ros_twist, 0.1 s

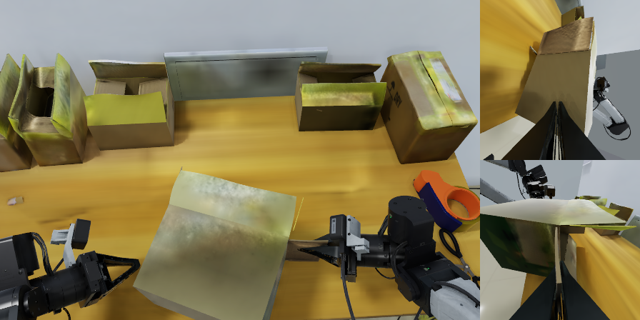R 195 -111 166, 18 95 -24, 98 -17 7, 2. L 175 202 177, 41 -81 -43, 2 -46 89, 5. Camera -48 22 880, 52 -3 -85, -5 -100 0

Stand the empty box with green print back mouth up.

right_twist: {linear: {x: 0.000, y: 0.000, z: 0.000}, angular: {x: 0.00, y: 0.00, z: 0.00}}
right_gripper: {position: 0.000}
left_twist: {linear: {x: -0.001, y: -0.003, z: -0.004}, angular: {x: 0.00, y: 0.00, z: 0.00}}
left_gripper: {position: 0.005}
